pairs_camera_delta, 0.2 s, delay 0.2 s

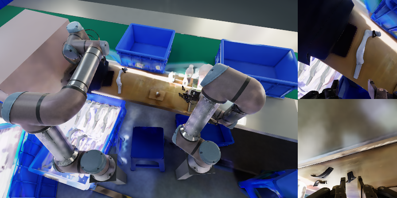R 277 -29 1247, -59 -8 80, -65 65 -41, 24. L -338 -229 1083, 18 48 86, 93 -37 2, 56. Camera 1066, -1 -53 -85

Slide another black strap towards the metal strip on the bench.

R: position x=-1 y=+2 z=+5 rotation rx=+0.0 ry=-0.1 rz=-0.1 grip=+1 | L: position x=+0 y=+0 z=+0 rotation rx=+0.1 ry=+0.0 rz=+0.0 grip=+1
